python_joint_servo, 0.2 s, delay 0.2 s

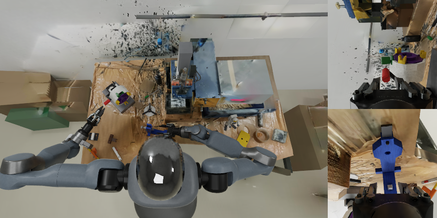R joints -41 33 -33 118 -144 15 17, 303 33 64, 22 84 -50, -96 29 6, 47. L joints 68 12 27 -104 23 -10 -68, 401 371 223, 85 -53 0, 0 0 -100, 33. Camera -16 -15 1283, 36 1 -93, -1 -100 -1
right.servo_j([-0.710, 0.574, -0.581, 2.063, -2.512, 0.256, 0.292])
right.gripper.move(0.047)
left.servo_j([1.180, 0.211, 0.472, -1.807, 0.396, -0.166, -1.188])
left.gripper.move(0.033)

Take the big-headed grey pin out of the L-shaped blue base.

right.servo_j([-0.696, 0.601, -0.597, 2.044, -2.551, 0.257, 0.303])
right.gripper.move(0.048)
left.gripper.move(0.034)
